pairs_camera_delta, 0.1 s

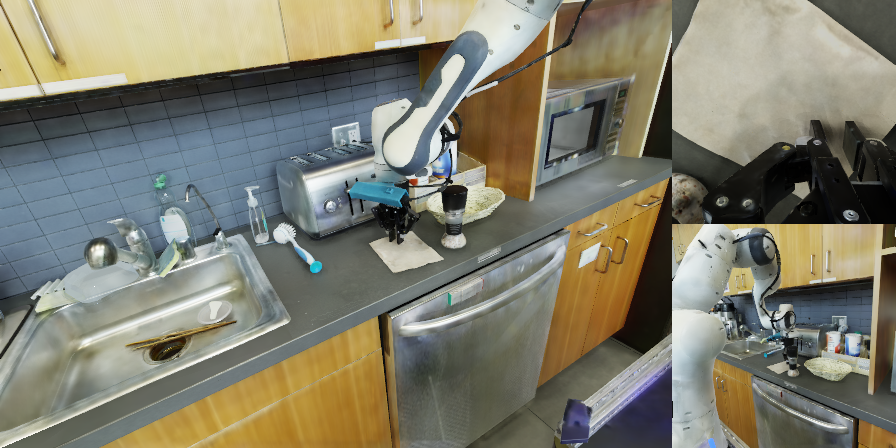R 160 41 856, 13 89 43, -73 -21 65, 20. Camera 435, -14 -90 -42

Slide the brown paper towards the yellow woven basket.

position x=-6 y=+6 z=+28 rotation rx=-0.9 ry=+0.3 rz=-1.1 grip=-1
